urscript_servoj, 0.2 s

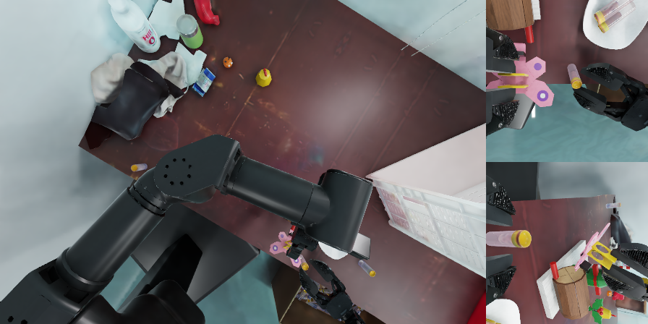R joints -53 -74 94 -83 -51 -39 60, 320 -236 54, -7 91 -41, 100 9 1, 36. L joints -84 10 -73 -74 84 89 -27, 344 -91 154, -43 -44 -78, -77 -27 58, 18. Camera 406 224 778, -4 -4 -100, 77 -63 0
servoj([-0.9192, -1.2944, 1.6411, -1.4545, -0.8860, -0.6744, 1.0542]) # right
rq_move(144) # right
servoj([-1.4579, 0.1679, -1.2673, -1.2877, 1.4720, 1.5569, -0.4697]) # left
rq_move(198) # left

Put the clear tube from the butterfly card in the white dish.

servoj([-0.9169, -1.2874, 1.6442, -1.4658, -0.8795, -0.6663, 1.0423]) # right
rq_move(151) # right
rq_move(214) # left
